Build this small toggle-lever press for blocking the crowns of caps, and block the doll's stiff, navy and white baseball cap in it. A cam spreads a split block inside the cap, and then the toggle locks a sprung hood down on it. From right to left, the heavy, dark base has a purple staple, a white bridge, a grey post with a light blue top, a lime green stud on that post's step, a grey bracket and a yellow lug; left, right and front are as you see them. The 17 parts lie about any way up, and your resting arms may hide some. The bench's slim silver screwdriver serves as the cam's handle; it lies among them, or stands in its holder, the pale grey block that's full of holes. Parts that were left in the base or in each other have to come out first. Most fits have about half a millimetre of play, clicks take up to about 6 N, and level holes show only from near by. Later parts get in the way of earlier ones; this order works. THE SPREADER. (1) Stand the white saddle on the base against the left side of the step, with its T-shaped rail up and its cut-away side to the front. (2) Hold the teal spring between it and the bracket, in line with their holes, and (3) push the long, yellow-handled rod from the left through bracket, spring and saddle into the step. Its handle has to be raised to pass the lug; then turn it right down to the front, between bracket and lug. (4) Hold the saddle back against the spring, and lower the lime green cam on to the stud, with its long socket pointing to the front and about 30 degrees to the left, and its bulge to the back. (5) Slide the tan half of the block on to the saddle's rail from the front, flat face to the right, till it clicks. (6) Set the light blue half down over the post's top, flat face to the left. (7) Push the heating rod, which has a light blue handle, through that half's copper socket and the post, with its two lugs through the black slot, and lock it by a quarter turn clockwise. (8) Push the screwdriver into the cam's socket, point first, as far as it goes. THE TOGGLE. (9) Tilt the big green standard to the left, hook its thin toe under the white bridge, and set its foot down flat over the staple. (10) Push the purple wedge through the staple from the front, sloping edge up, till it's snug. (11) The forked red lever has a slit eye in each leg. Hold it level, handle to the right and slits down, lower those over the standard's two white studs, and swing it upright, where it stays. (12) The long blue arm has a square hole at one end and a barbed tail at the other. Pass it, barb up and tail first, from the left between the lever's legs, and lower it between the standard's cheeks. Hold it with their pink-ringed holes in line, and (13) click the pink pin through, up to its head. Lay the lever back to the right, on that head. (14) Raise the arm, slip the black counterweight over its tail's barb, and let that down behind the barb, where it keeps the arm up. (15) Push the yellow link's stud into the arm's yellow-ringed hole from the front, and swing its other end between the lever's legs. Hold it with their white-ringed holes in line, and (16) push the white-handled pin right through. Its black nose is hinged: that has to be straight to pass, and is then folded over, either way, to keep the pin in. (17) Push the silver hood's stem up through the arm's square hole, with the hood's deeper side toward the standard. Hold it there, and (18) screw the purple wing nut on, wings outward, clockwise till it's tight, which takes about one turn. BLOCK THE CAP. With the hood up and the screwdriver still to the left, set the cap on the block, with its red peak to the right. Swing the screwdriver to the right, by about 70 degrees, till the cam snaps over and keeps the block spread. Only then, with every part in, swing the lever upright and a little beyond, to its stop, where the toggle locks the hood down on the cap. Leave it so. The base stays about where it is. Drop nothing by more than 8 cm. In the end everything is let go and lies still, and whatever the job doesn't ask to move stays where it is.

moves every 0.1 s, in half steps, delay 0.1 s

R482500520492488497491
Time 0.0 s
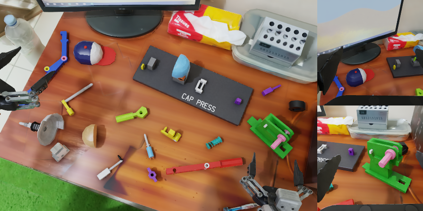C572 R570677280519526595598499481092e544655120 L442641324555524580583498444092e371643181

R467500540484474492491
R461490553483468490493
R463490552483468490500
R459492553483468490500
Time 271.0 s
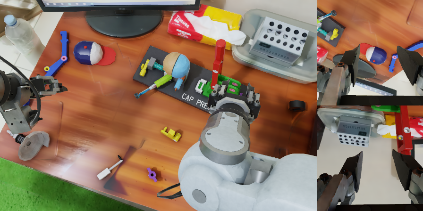C572 R546650312531566569405515529038e594554229 L443663313525592531405529489049e351592239

R555512454483492505500e550488417 L490508506493478488500
R555510456483492505500 L488510507493478488500
R556514453478490505500 L488512507492476486500
R555510456481492506500 L487512505493478488500
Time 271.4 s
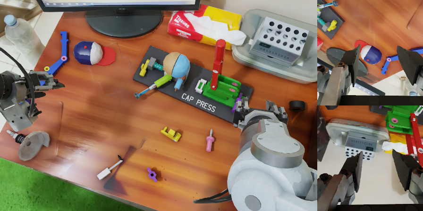C572 R557653301523577559403515518038e605553211 L441664314529591531412538471049e350593235

R553510456481492506500 L486512508495476487500
R555512454479490506500 L486514508494474485500
R550508464484492504500e530528431 L485514506493478488500
R553508465483492505500e526530437 L484516509492476486500
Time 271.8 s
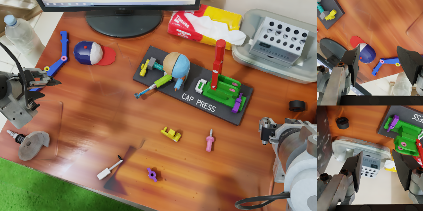C572 R567656292516586549401513509038e611555196 L439667316532589532422544456049e349595231

R552512459476488505500 L483518511491470484500
R542504476484496504500 L485514506494480490500
R522498495 L485514506494480490500
R504498500 L482518509491472484500
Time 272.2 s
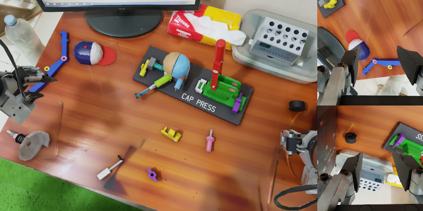C572 R573657287511591540401511502038e614558188 L437669318534588533433548443049e348596229

Re490476502 L477524512490466480500
Re488470503 L477526514491466482500
R504498500 L477526512491466482500
L477526512491468482500
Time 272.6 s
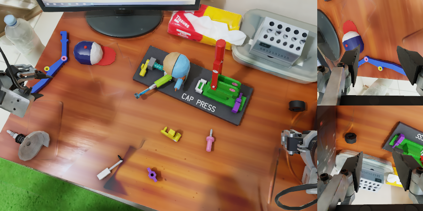C572 R574657287511591540401511502038e613555188 L434673320539585536457551426049e348598224

L475528512491466482500
Re486472503 L476526514491466482500
Re483466505 L477528512490466480500
R504498500 L475528512490466480500
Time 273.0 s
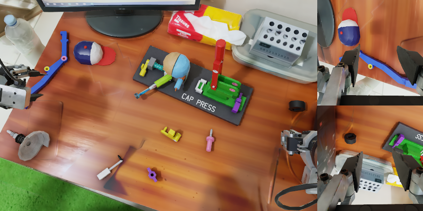C572 R573657286510591540401510502038e612554188 L430677323541582540480551416049e347599222

L475528512491466482500
L476524514491466482500
Re483470505 L477524514491468482500
Re481466506 L477526514492468481500e501520487
